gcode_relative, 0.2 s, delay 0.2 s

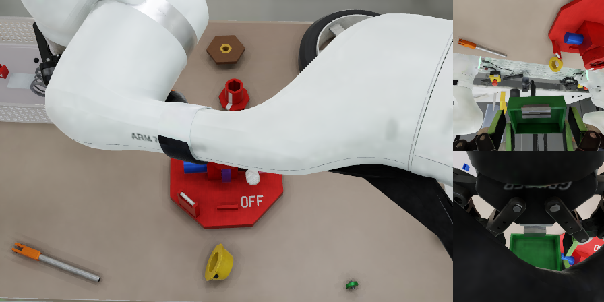R 416 174 247, 24 10 -97, 35 -94 -1, 69. L 435 182 238, -66 -25 -71, 36 -93 -1, 79. Camera -13 -8 861, 47 2 -88, 2 -100 -1

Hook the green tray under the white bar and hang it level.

T1 G91 G1 X0.0 Y0.0 Z0.0 A0.0 B0.0 C0.0 S29.2
T2 G91 G1 X12.2 Y7.9 Z13.4 A0.0 B0.0 C0.0 S79.4
